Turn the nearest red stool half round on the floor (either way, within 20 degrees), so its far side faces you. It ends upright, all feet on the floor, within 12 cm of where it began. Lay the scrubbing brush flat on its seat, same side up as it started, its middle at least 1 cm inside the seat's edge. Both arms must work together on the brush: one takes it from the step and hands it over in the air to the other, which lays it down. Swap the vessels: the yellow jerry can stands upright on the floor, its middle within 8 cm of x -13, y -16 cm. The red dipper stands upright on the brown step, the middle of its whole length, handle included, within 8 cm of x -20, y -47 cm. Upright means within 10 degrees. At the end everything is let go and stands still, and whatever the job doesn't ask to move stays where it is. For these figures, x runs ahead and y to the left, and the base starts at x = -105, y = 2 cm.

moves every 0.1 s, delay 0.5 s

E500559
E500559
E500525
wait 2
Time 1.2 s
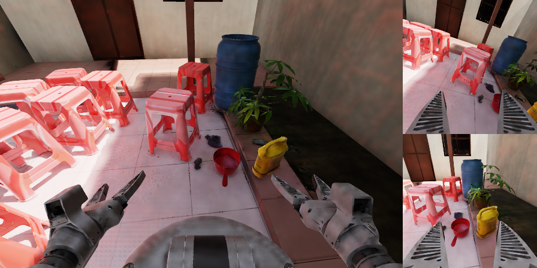C539 R571610328501534594600502498118e546566166 L437612328501536593594468512119e454565166 E500540

B505502501
B509505501
B514507501
B517509501
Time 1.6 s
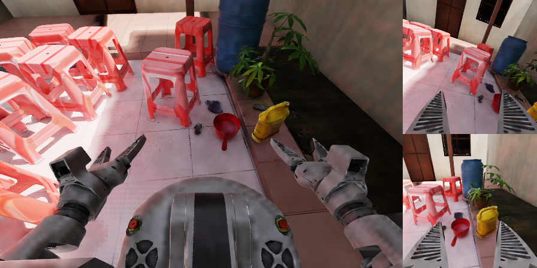C550 R577602334500534594600502499118e554559172 L444604334500536593594468513120e462558171 E500550

B519510501
B519510501
B519510501
B519510501
B519510501
B520510501
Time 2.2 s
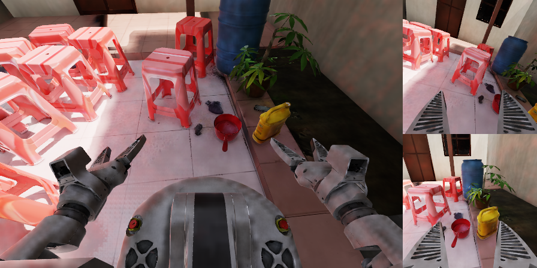C550 R572604333499534594600502500118e550561171 L439606331499536593594468514120e458559169 E500550

B520510502
B520510502
B520511501
B519511501
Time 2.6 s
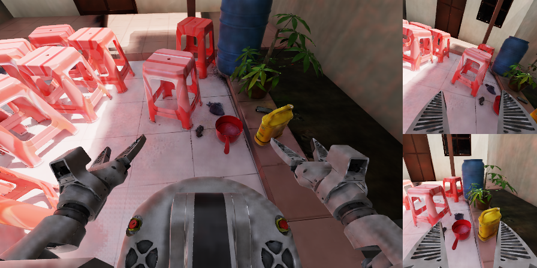C551 R578604328501534594600502498118e553561166 L444606328500536593594468512120e461559166 E500550

B519511501
B519510501
B519510501
B519510501
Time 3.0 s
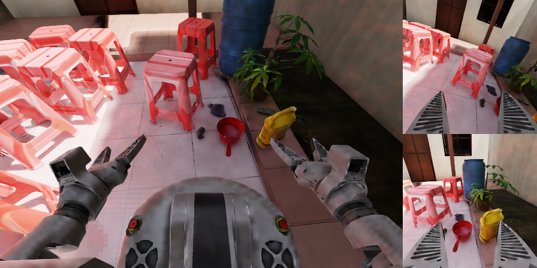C550 R576601332500534594600502499118e552558170 L442603332500536593594468513120e460557169 E500550

B520510502
B520510502
B520510501
B520511501
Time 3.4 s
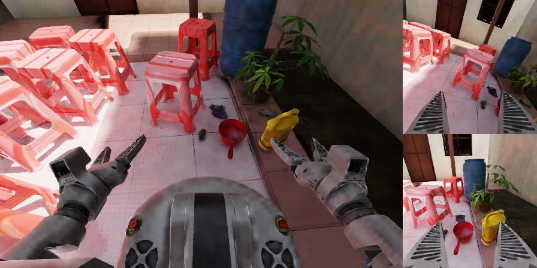C551 R577608332499534594600502500118e555565170 L443610330498536593594468514120e463564168 E500550

B519511501
B519511501
B519510501
B519510501
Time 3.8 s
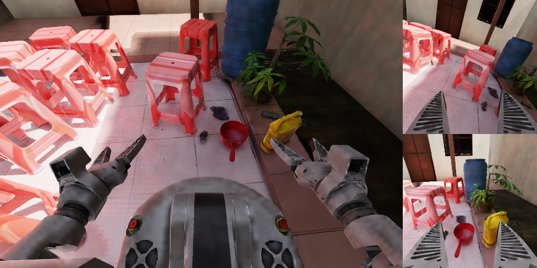C550 R574605330500534594600502499118e550561168 L440607329500536593594468513120e458560167 E500550

B520510501
B520510502
B520510502
B520510501
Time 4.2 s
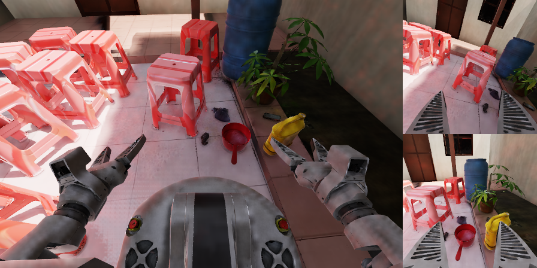C550 R568605334500534594600502500118e546562172 L435607333499536593594468513120e454561170 E500550

B519511501
B519511501
B519511501
B519510501
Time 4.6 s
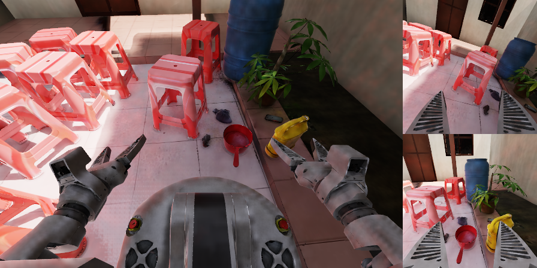C551 R572605329501534594600502498118e548561168 L439607330500536593594468512120e455560167 E500550

B520510501
B520510501
B520510501
B519510502
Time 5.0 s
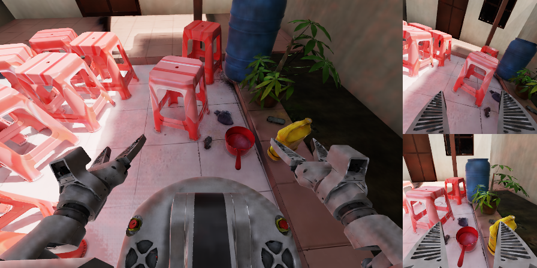C551 R576604329500534594600502500118e553560168 L442606329499536593594468513120e461559166 E500550

B519511502
B519511501
B519511501
B520510501
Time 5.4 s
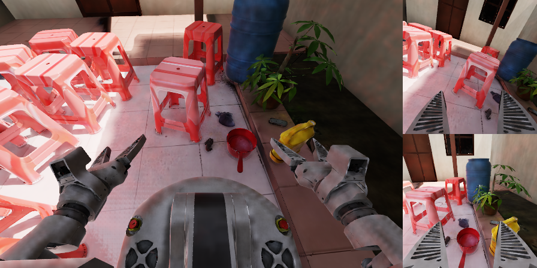C550 R573605331500534594600502499118e550562170 L440607331499536593594468513120e458561168 E500550

B520510501
B520510502
B520510502
B519510501
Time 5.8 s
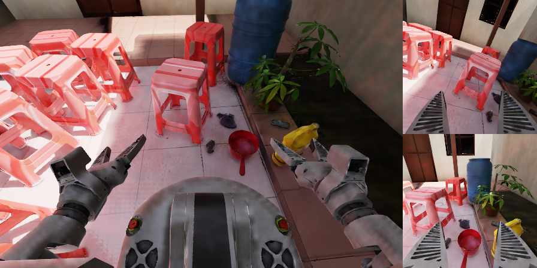C551 R572604330500534594600502499118e549561169 L439606330500536593594468513120e457560168 E500550

B519510501
B519510501
B519511501
B520511501
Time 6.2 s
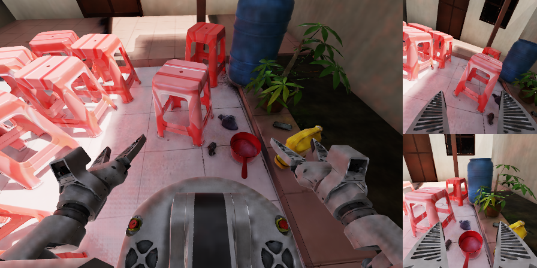C551 R573607329500534594600502499118e549564168 L439609329500536593594468513120e457563167 E500550

B520511501
B520510502
B520510501
B519510501
